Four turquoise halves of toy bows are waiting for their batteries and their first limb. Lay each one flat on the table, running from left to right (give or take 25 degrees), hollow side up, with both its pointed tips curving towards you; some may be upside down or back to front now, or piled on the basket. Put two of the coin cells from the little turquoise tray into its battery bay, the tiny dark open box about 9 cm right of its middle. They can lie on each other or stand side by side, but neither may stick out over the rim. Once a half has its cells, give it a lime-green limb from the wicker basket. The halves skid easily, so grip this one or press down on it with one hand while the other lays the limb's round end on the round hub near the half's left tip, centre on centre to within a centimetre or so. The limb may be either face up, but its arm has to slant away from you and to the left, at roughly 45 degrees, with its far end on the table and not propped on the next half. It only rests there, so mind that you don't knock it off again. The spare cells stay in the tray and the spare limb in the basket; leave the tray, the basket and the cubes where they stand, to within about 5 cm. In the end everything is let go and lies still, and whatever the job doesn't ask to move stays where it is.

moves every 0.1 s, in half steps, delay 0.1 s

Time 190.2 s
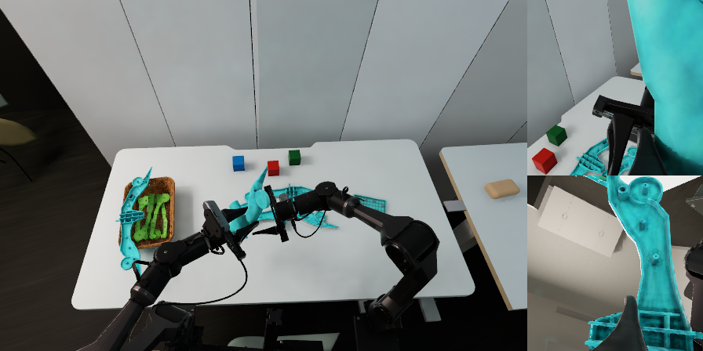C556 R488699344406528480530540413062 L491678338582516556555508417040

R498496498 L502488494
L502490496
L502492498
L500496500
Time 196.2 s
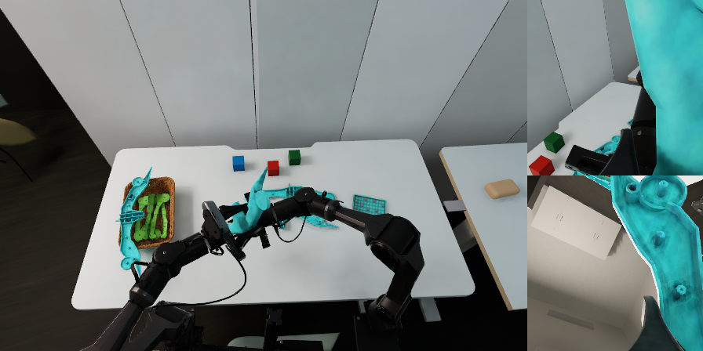C556 R474703341407530479533542415037 L491676337583514555554508416063

L463500474498496508500
L465502468498498508500
L471504471498500508500
L479504475496500508500
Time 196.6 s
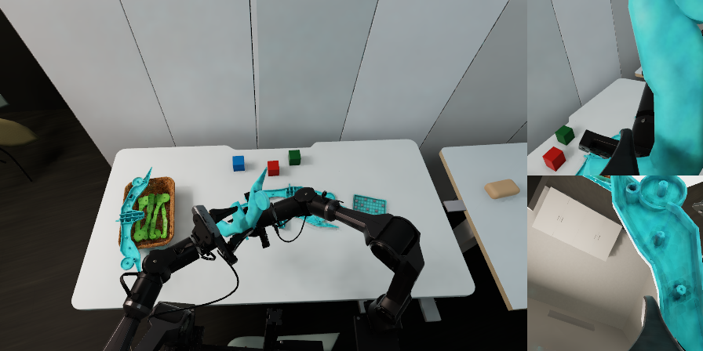C556 R474703341407530480532542415037 L485674334580515558557511419063

L483504479496502506500
L491504486496502504500
L491502488498502504500
L491500488
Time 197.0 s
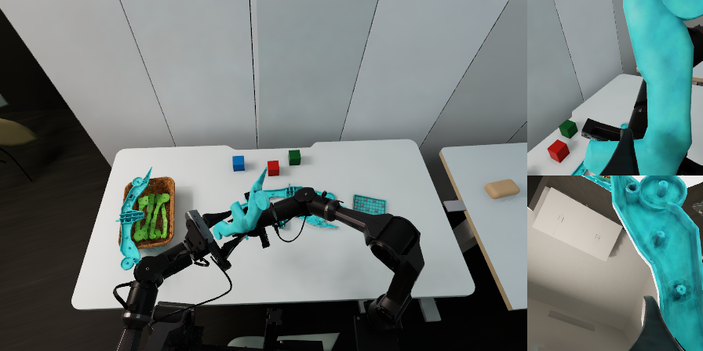C556 R474704341407530480532542415037 L482674331579517559557512419063

L489500485498500506500
L489500483
L493500488
L496502492
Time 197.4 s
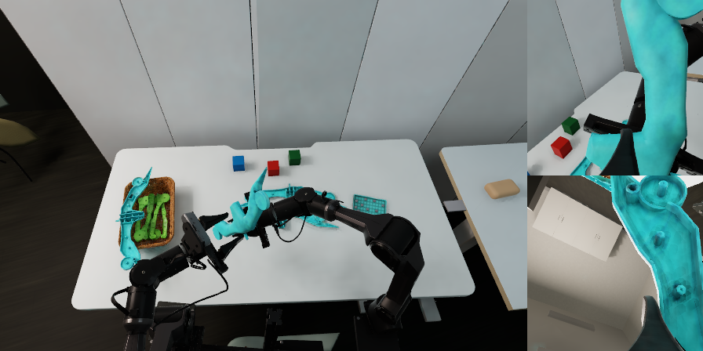C556 R474704341407530480532542415037 L480674330578519559558513420063

L500502494
L500502496
hold
hold
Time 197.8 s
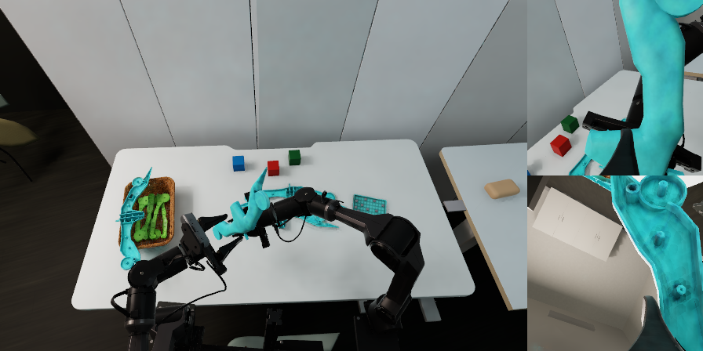C556 R474703341407530480532543415037 L480674329579519559557513419063

hold
hold
hold
hold
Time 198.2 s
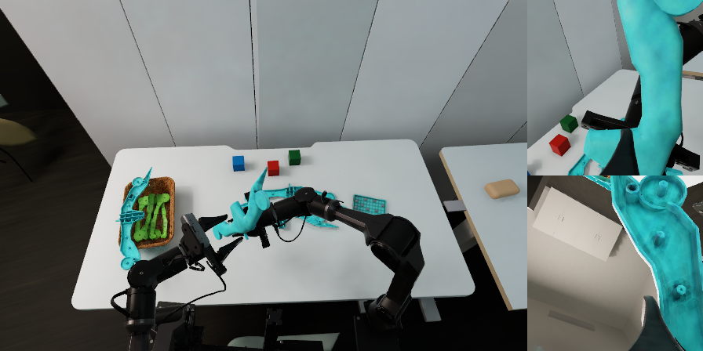C556 R474703341407530480532543415037 L480674329579520558557513419063

R500508502512496499490 L487508513494494504489
R502518506524492499490 L475518525488490505489
R504524508534488500490 L460528544478484507494
R502530510538486500490 L451538556472480509500
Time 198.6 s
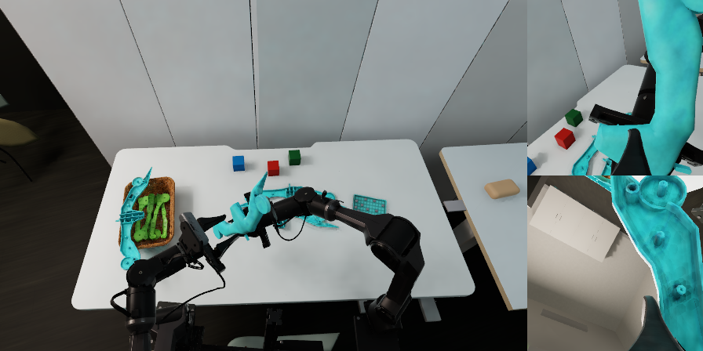C556 R475704341407531480534547418037 L478675330577522560559513420053

R502530510530488497490 L456534550476482507500
R501536512532486498490 L458532546478482507500
R503542514536484496490 L458532546478482505500
R503546514542482496490 L454532550478482505500
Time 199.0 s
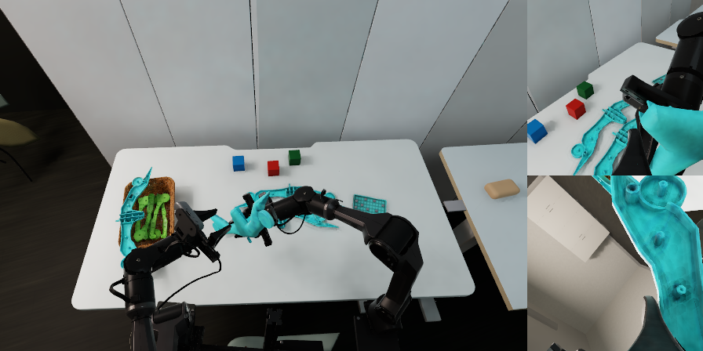C556 R475707342409535479540563434037 L471680338569535564567504426053

R505546514542480496490 L450534550478480507500
R505546514542480498490 L446534549478478507500
R505546516542478498490 L444534549478478507500
R505546514544478498490 L440536547480478507500
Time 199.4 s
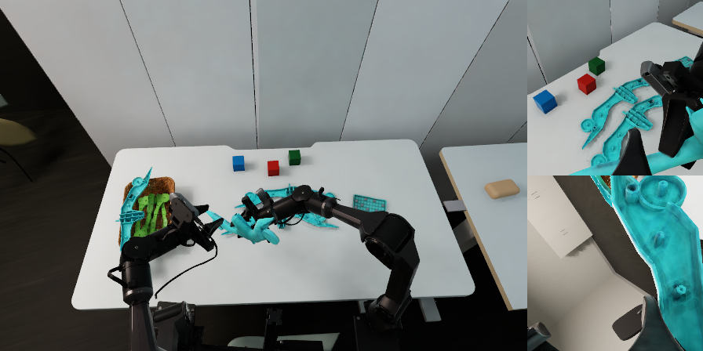C556 R476711344411541478546575453037 L465684343563544564572498431053

R505546514544476498490 L440536545480478507500
R507546514542476498490 L438536543480478507500
R509546516542476498490 L438536543480478505500
R509546514542476498490 L434538541480478505500
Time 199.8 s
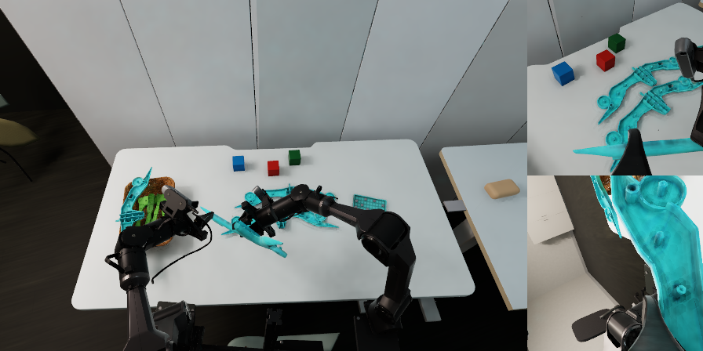C556 R477717346414546477551584482037 L455690350553555565580493440053

R509546512540474498490 L432540539480478505500
R509546514540474498490 L430540535480478507500
R509548516540474498490 L430540533480476507500
R511548515540472498490 L430540531480476507500
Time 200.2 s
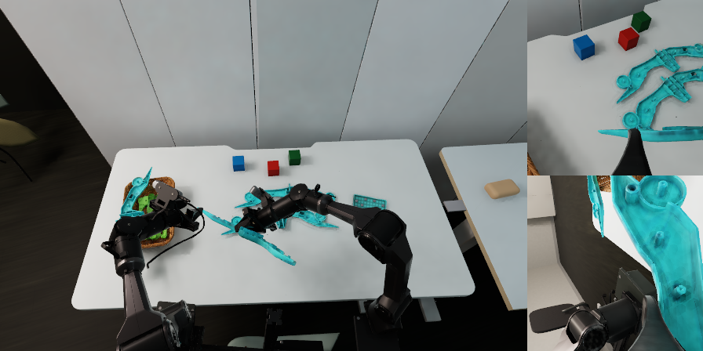C556 R479723348418552477551585509037 L445696356545564562586488451053

R511546515540472498490 L429542529480476507500
R511546515540472498490 L427542526482478507500
R513546515538470498490 L425542524482478507500
R513546517538470498490 L423542522482478507500
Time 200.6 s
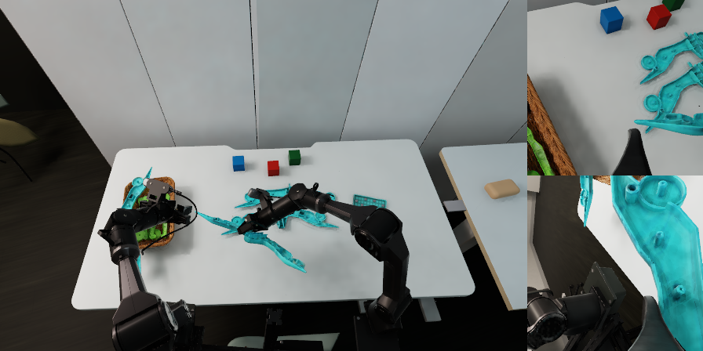C556 R480728350421557476547580536037 L435702359536573559592485463053

R513546517538470498490 L423542520480478507500
R513546513538468498490 L423544516480478507500
R513546513536468498490 L421546512482478507500
R513548515536468500490 L420546508482478507500
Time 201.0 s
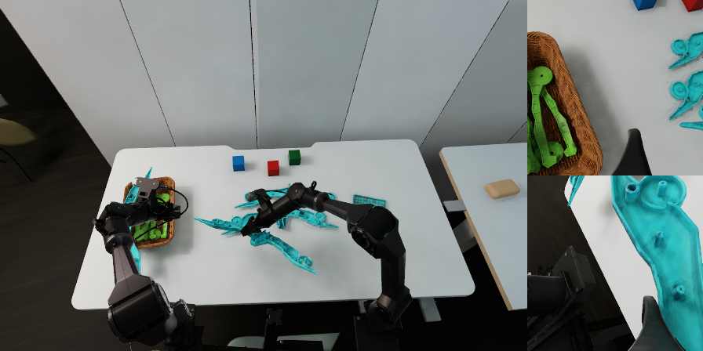C556 R482733352425562476539570560037 L423709362527580553595484475053

R513548515536468500490 L420546508482478507500
R511550513536468500490 L420546506482478507500
R509550512538468502490 L420546504482480507500
R507552514538468502490 L420546500482480507500
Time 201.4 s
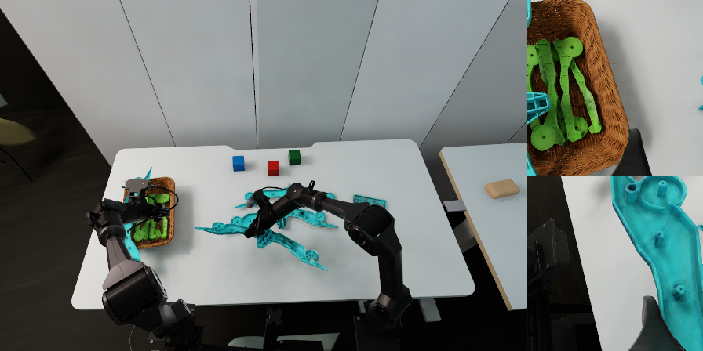C556 R484739353429566476525556579037 L412716362520586547598484488053

R507552514536468502490 L422548498482480507500
R507554514536468502490 L422548494484480507500
R507552512536468502490 L420548494484480507500
R507552512536468502490 L420548490484480507500
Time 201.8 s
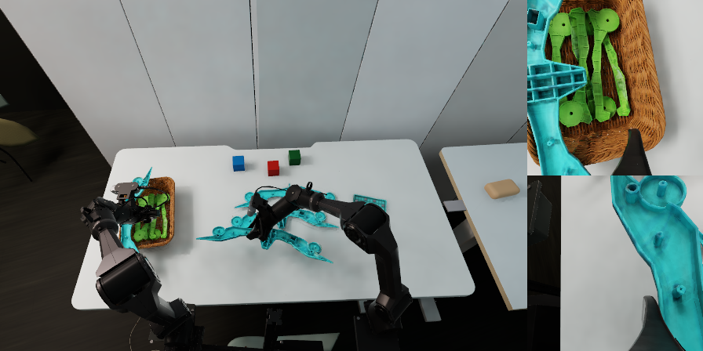C556 R485744355431569477510541591037 L402722362514591540599486498053

R507552512534468502490 L422546488484480507500
R510554510534466502490 L425546486484482507500
R510554510534466502490 L427546486484482507500
R510562510528470501490 L431542487486484507500
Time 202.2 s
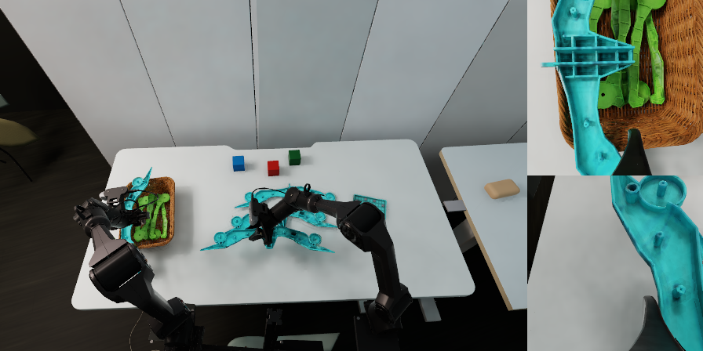C556 R485751357434572478489520597037 L389730359507595530599489511053

R508568508522478499490 L440536489488486507500
R506564506514486499490 L452528492492490508500
R504556504506494498490 L462522494494492506500
R502548500 L468520496494494504500
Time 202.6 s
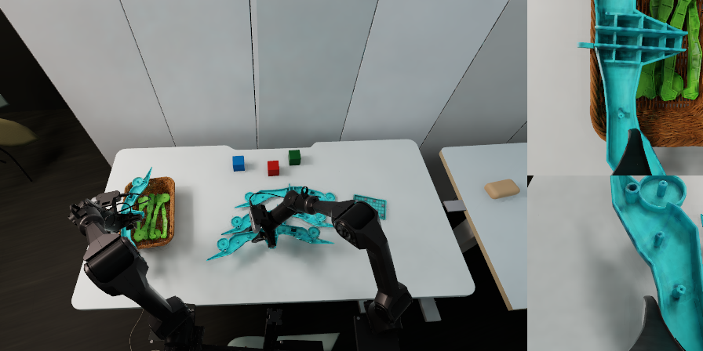C556 R486759358436574479476506597037 L381735357503597524598492519053

R502544498 L474516499496496504500
R504540498 L478514499496496504500
R504534498 L484512499
R504532498 L482512499
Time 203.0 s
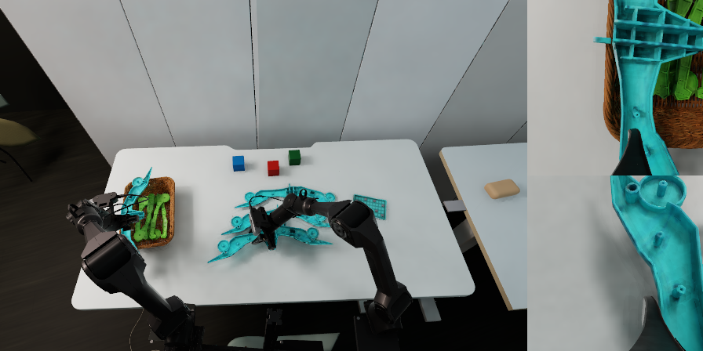C556 R486764358436574480475505597037 L378737356502598521597493522053

R504532496 L480514499498498504500
R504534496 L480514499498496504500
R504532496 L480512499
R506526496 L484508499
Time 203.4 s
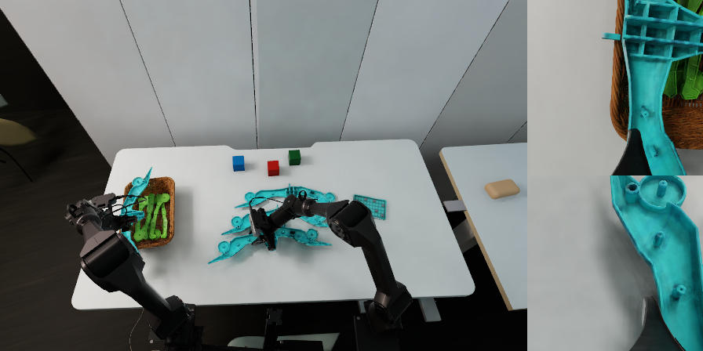C556 R486766358436574480475505597037 L376738355502598519597494524053

R506520496 L488506501
R506518496 L490506504
R506518496 L492506504
R506518496 L492506504
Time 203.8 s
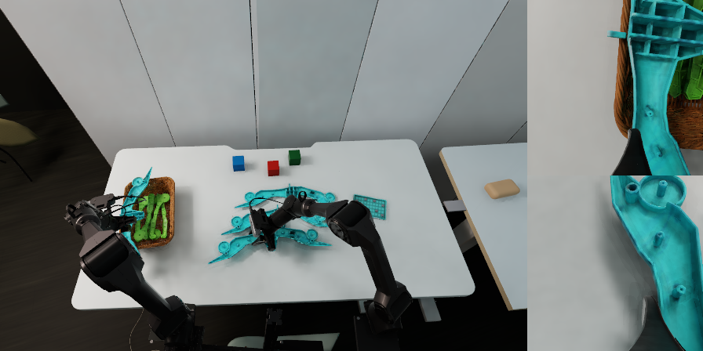C556 R486767358436574480475505597037 L375739355501598519597494524053

R506516496 L492506504
R504510496 L494504502
R502506496 L496504502
R502502496 L498502500
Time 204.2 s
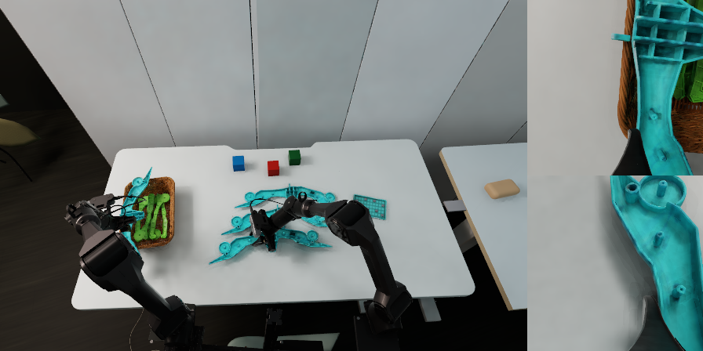C556 R486769358437575479476507597037 L374739356500598520597495525053

hold
hold
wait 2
R500500500500500500514
R500500500500500500510
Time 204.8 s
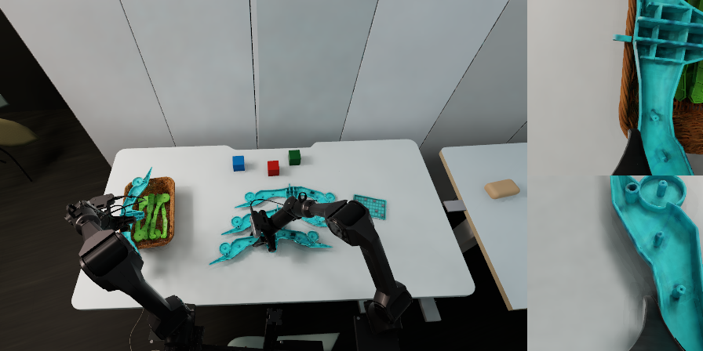C556 R487769358437575479476507597037 L374739356500598520597495525053

R500500500500500500508
hold
hold
hold
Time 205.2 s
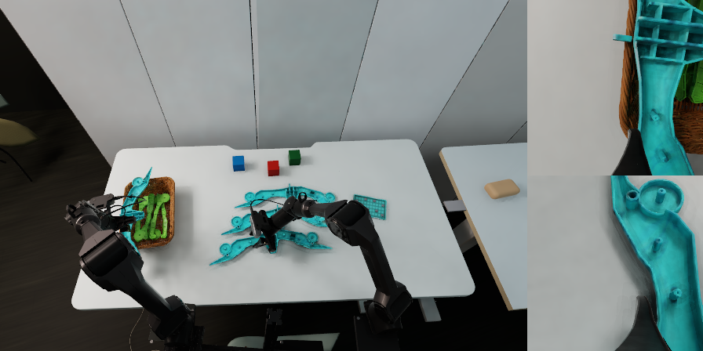C556 R487769358437575479476507597046 L374739356500598520597495525053

L500506500
L500512502
L500516502
L500520502500502500500
L500520502
L502522504
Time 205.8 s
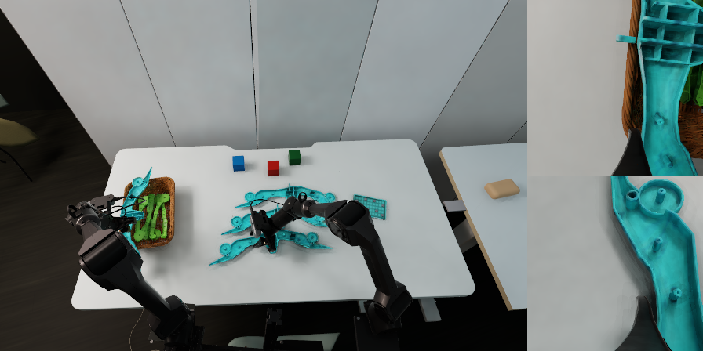C556 R487769358437575479476507597046 L373741356499598520597496524053

L502522504
L502522504500502498500
L504520504
L504520506
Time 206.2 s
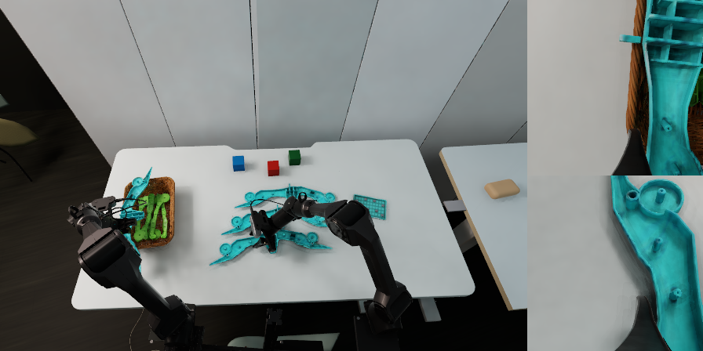C556 R487769358437575479476507597046 L372744356499598519597496523053

L506520506
L506516506
L508516506
L508516506
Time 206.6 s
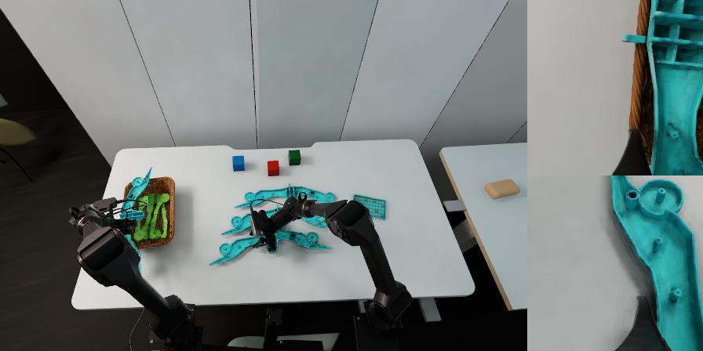C556 R487769358437575479476507597046 L372747356499598519597497523053

L508518506
L508518506
L508520508
L508518508
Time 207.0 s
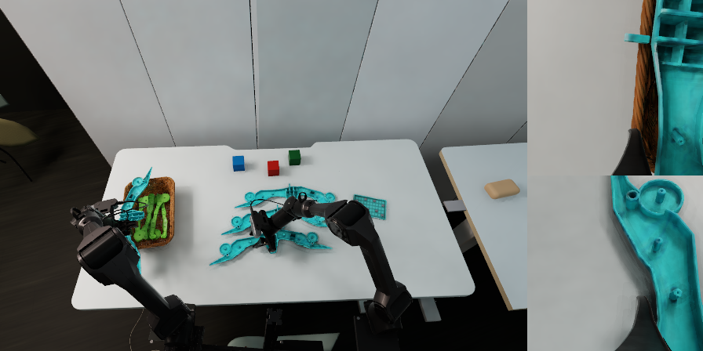C556 R487769358437575479476507597046 L372749357499598519597497523053

L510518508
L510518508
L510518508
L512512509
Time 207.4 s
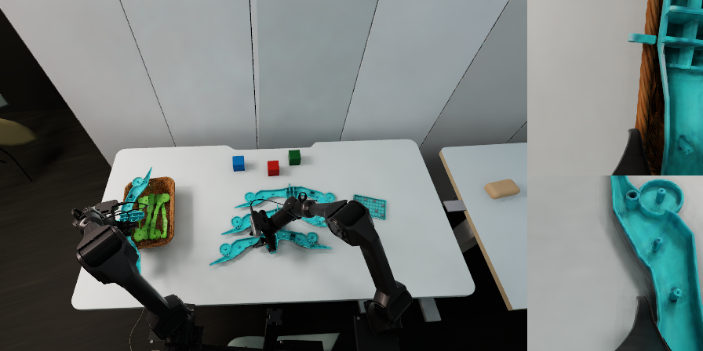C556 R487769358437575479476507597046 L371752357499598519597497524053

L512508509
L512504507
L512504507
L512504507
L512504507
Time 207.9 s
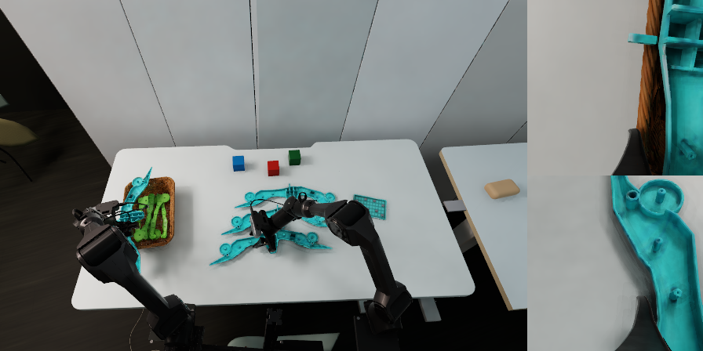C556 R487769358437575479476507597046 L371753357499598519597496524053

L510502504
L506502502
hold
hold
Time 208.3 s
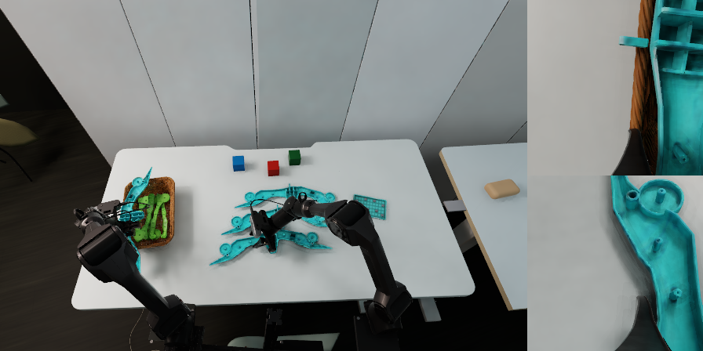C556 R487769358437575479476507597046 L373753358500598520597495524053

hold
hold
L500500500500502500460
L500500500500502500460
L500500500500500500461
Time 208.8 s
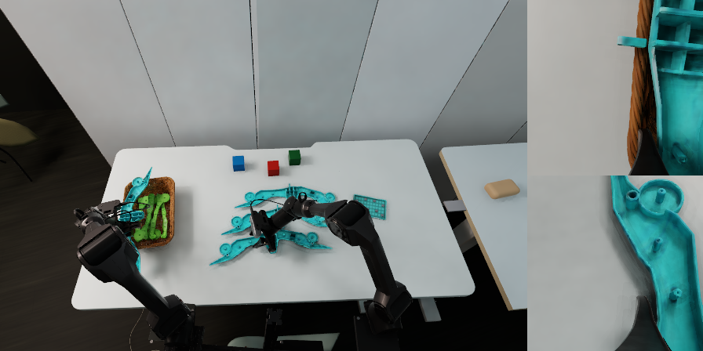C556 R487769358437575479476507597046 L373753358500598520597495523037

L500500500500500500466
L500500500500500500466
L500500500500500500466
R504478500 L500478500
R508456500 L502458500
R520434509500502500500 L530450503500510500490
